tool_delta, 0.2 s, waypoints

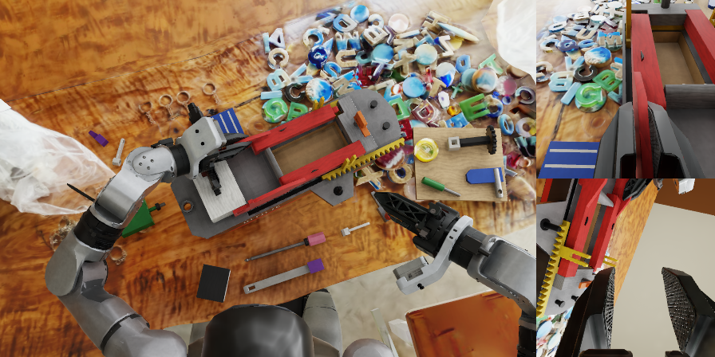R 157 626 113, -72 42 55, -41 -90 14, 31. L -36 738 234, 84 39 38, 41 1 -91, 6. Camera 846, 0 97 23, 100 0 0

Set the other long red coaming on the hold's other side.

R500500500500500500501 L499501502501499499494
